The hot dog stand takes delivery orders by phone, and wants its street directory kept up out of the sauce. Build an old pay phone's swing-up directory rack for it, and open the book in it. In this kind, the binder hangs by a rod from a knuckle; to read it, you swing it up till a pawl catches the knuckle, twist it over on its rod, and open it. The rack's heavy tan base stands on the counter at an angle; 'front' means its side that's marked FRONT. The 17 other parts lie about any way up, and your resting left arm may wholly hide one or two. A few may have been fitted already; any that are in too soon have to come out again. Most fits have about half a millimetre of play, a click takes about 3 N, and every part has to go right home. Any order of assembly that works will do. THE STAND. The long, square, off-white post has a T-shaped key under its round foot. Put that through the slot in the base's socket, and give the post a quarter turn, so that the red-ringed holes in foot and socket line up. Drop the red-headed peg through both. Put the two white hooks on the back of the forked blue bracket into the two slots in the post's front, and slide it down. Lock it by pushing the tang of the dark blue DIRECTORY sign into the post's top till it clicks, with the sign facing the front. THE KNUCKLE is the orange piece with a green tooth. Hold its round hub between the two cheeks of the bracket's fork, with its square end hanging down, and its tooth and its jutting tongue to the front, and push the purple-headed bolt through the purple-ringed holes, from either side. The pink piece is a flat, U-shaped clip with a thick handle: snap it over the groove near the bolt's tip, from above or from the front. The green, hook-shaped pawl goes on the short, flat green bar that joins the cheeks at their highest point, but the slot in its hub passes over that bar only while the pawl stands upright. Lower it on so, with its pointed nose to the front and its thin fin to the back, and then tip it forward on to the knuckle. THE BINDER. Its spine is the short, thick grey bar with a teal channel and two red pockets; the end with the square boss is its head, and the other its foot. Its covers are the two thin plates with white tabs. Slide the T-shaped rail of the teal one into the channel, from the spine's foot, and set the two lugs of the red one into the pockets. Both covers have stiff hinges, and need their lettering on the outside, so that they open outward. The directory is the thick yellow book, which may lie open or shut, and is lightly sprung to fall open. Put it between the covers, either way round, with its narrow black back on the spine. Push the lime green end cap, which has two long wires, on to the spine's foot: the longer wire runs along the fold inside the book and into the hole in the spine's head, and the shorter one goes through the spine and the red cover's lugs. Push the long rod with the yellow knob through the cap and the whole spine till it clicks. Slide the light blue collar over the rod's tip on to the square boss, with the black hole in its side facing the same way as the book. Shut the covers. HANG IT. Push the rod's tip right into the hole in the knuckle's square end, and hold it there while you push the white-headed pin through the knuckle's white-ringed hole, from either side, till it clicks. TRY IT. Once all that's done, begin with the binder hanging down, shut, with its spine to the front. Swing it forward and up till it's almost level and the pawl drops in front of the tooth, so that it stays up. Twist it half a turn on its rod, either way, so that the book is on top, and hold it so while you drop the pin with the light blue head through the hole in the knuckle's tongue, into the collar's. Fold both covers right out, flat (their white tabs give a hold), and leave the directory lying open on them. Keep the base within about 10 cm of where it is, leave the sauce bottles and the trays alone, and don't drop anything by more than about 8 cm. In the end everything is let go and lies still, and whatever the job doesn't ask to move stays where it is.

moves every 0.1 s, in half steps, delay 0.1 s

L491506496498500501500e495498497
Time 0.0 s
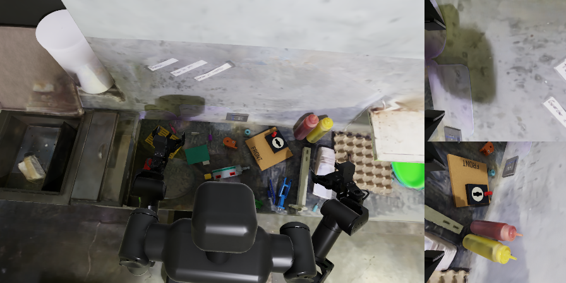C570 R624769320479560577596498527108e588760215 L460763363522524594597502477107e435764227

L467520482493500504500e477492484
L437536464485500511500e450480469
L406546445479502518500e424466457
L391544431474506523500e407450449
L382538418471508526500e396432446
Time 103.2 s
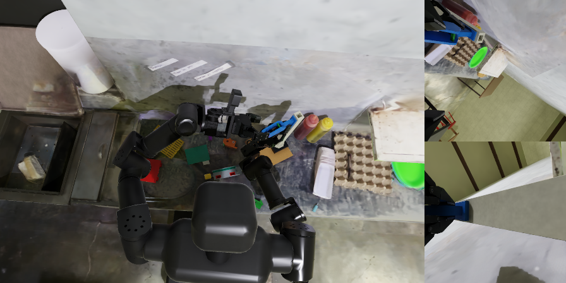C570 R586741358563429532455500589014e577760262 L558713339598518496507443418107e432726308

R500506500
R500504500
R500504500
hold
hold
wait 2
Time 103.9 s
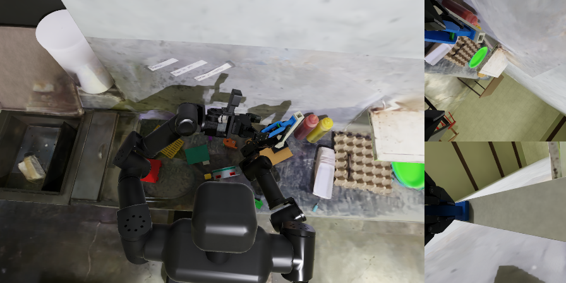C570 R586742358563430532455501589014e577760262 L558713339598518496507443418107e432726308

hold
R500502500
R500504500
R500504500
R498504500
hold
R498502500
R498502500
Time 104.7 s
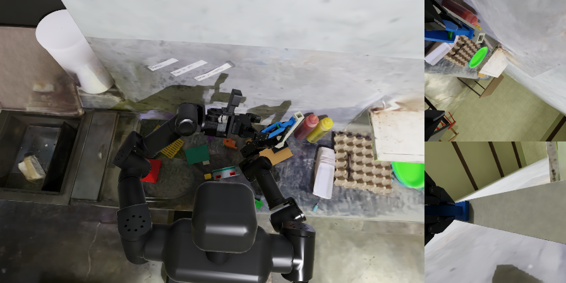C570 R586743358563430533456501590014e577760262 L558713339598518496507443418107e432726308

R498502500
hold
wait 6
R500502500
R500502500500500500514
R500502500500500500512
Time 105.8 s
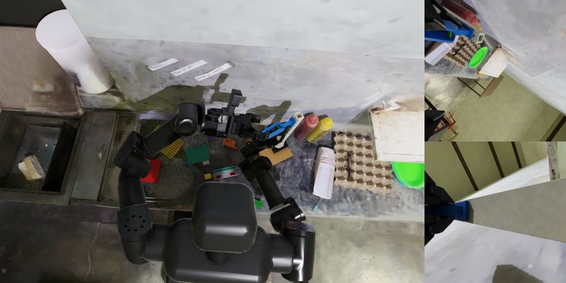C570 R586744358563430532455501590015e577760262 L558713339598518496507443418107e432726308

R498500500500500500510
R498496500
R498496500
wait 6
R489512495e490502498
R466536486e468508494
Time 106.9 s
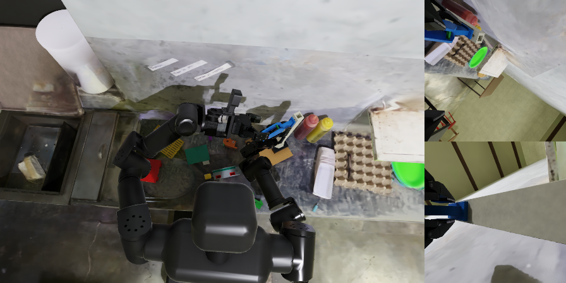C570 R585744358563430532456501590025e576760262 L558713339598518496507443418107e432726308

R463546483e463508493
R482530489e479506493
R500510498
R504502501
hold
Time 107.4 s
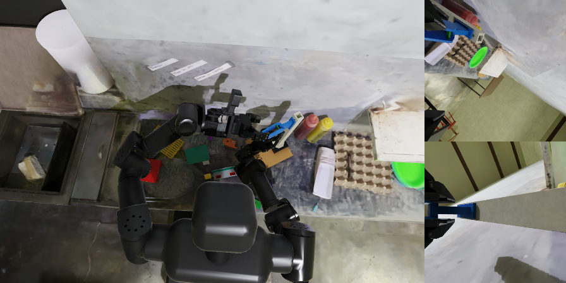C570 R580750355563430532455501589025e571761261 L558713339598518496507443418107e432726308

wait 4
R499502494499498498500e504504491
R497508479494496492500e512510468
R492514457489494485500e521518437
R487520435487492478500e530520410
R481518415484490473500e537516390
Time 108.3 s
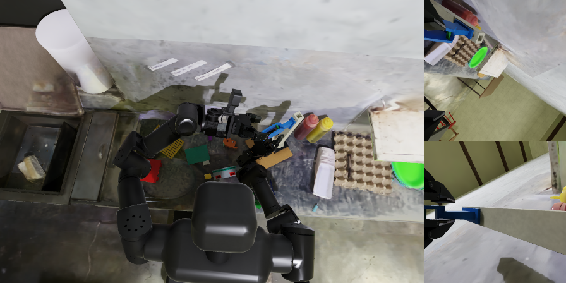C570 R578751350556426538453509588025e574763252 L558713339598518496507443418107e432726308

R476514402480490471500e543508373
R470506394478488470500e545494363
R466496393480486471500e545482365
R464486395482486473500e543470373
R465478405483488477500e540462386
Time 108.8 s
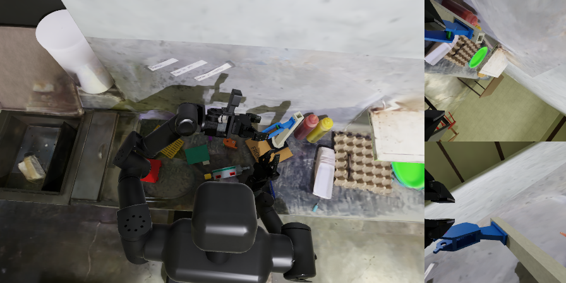C570 R570751327530422555450536578025e584762223 L558713339598518496507443418107e432726308

R468474418486490482500e533460407
R476476439489494487500e525464432
R487486462494496492500e516476459
R495494485e506490483
R499498496
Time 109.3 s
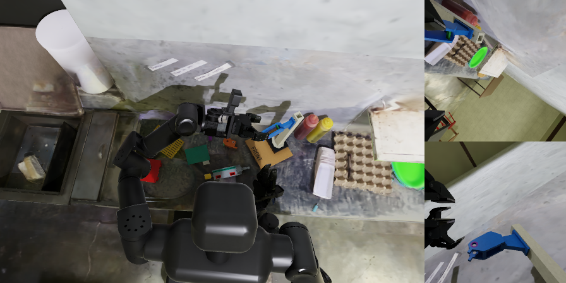C570 R564746312516425564450550571025e591755205 L558713339598518496507443418107e432726308

hold
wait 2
R498498500499500498500e500498498
R489498502498496493500e501496494
R479500503495494485500e504494493
R468502507492492475500e507492489
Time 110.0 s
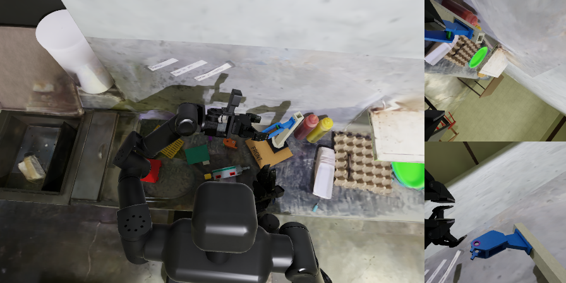C570 R562745312512425565451553569025e591754204 L558713339598518496507443418107e432726308

R461504507489490469500e510490486
R453508505487490462500e510486484
R450518504484490455500e511484480
R448528504483490451500e511484480
R452538503483492444500e513482479
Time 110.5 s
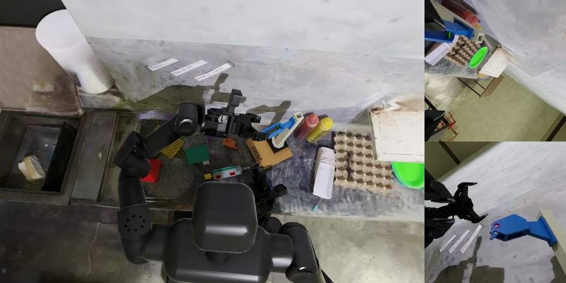C570 R550749314481435573467575558025e593752200 L558713339598518496507443418107e432726308

R458548502480496440500e514478477
R469558501478500437500e516476477
R480564499481502436500e516476477
R494568499481504434500e516476477
R513570499481510432500e516474477
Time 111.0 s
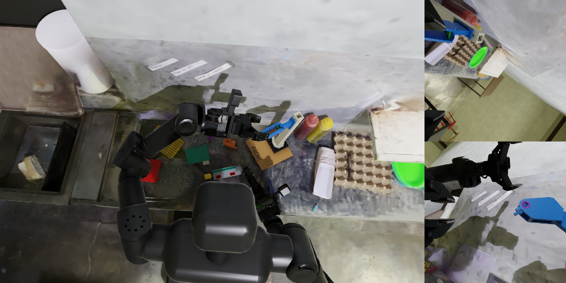C570 R540764315451471582515590541025e597746195 L558713339598518496507443418107e432726308

R529566499486514431500e516472477
R544558498488516431500e515472479
R556546499491518436500e515472481
R564534499494520439500e514474483
R570522498498522440500e514474485
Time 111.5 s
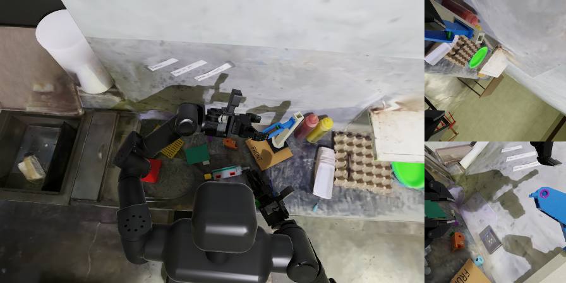C570 R550780315458512590571567524025e600740190 L558713339598518496507443418107e432726308

R572506499503520445500e514474485
R568494498505520452500e512476486
R564486499506520456500e511478488
R554480497507516463500e511480490
R548476497507514469500e510482492
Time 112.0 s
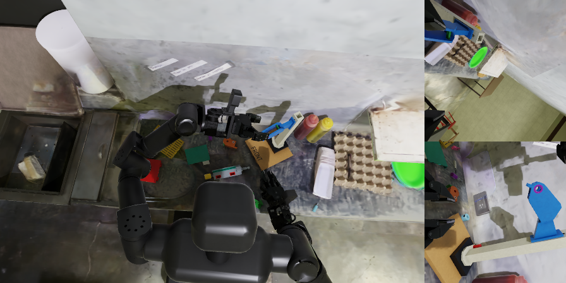C570 R568780315485523596596527509025e603734187 L558713339598518496507443418107e432726308

R538478497506512475500e508486494
R525482498505508481500e505490495
R513488499502504490500e502494499
R504496499e502498500
hold
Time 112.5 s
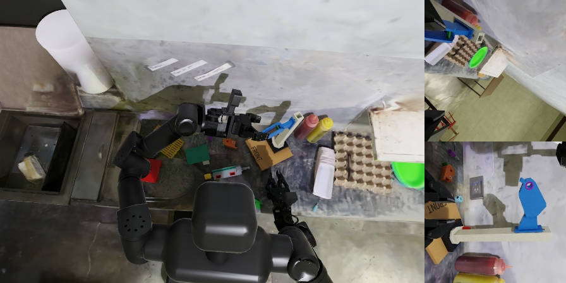C570 R575776314496521598600510502025e605731185 L558713339598518496507443418107e432726308

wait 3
R507564454483502494500e510480492
R521674353446506483500e529440480
R525698313436504483500e534428479
R509606385463498491500e517458490
R502524467490498498500
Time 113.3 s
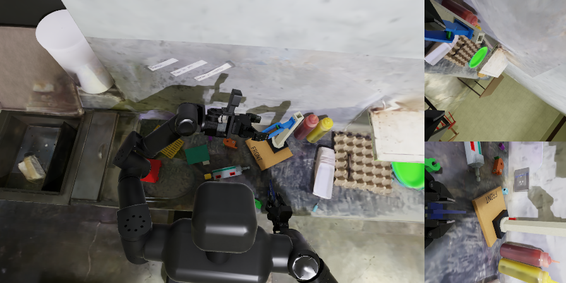C570 R579803290502548588600500497025e609723183 L558713339598518496507443418107e432726308

hold
hold
hold
R499504512
R499512522
R502514527
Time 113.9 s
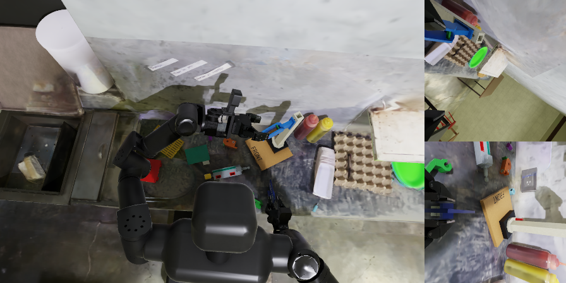C570 R579805290502550587600499498025e609722183 L558713339598518496507443418107e432726308

R502510517
R500510516
R499514520
R500514525
R500514525
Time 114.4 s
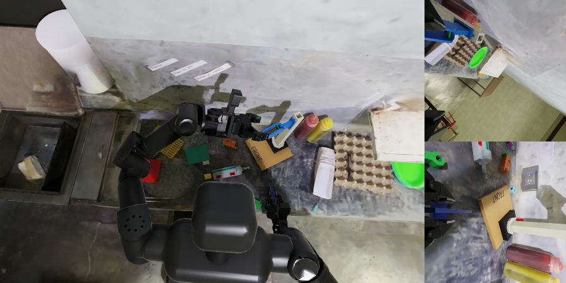C570 R579807295502550587600499498025e609727185 L558713339598518496507443418107e432726308

R501510515500500500475
R501504506500500500475
R500502500500500502486
R498502500500500502495
R500502500500500500495
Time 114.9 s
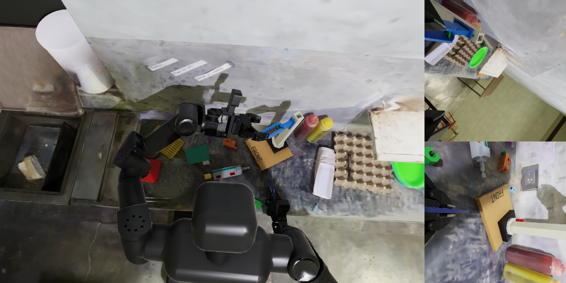C570 R579809297501549587600500499007e608729187 L558713339598518496507443418107e432726308

R500502498500500500495
R500490498
R500478498
R500470502
R500468502
R500468500
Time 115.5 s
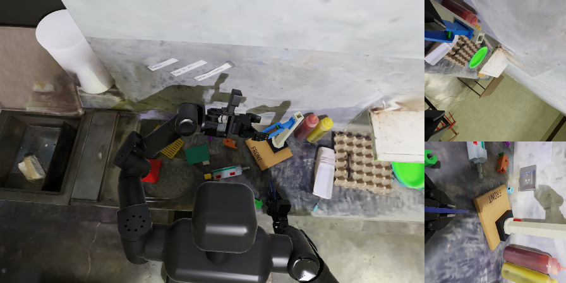C570 R579805297501550587600500499007e610726186 L558713339598518496507443418107e432726308

R500470500
R500470500
R498468500
R498468500
R500468500
